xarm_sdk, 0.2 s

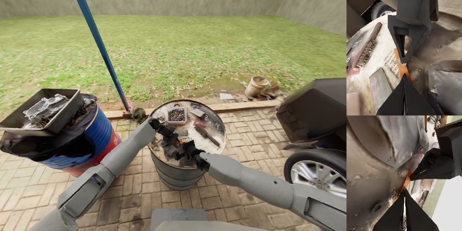R 500 -17 19, 70 32 -64, 59 26 77, 2. L 526 23 15, -20 -73 -66, -79 52 -34, 0. Base. Head 0 50. Camera 159 59 721, 64 0 -77, 0 -100 0
right.set_servo_cartesian([499.7, -17.0, 18.6, 129.9, -0.2, 114.3])
right.set_gripper_position(19)
left.set_servo_cartesian([526.4, 22.9, 14.7, -153.0, -42.5, -142.4])
left.set_gripper_position(0)
base.move(0.0, 0.0, 0.0)
head.move(0.0, 50.1)

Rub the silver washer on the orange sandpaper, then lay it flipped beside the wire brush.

right.set_servo_cartesian([492.9, -25.6, 18.6, 129.6, -0.3, 114.6])
right.set_gripper_position(0)
left.set_servo_cartesian([524.4, 24.7, 11.4, -154.5, -42.4, -141.0])
base.move(-0.1, -0.1, 0.0)
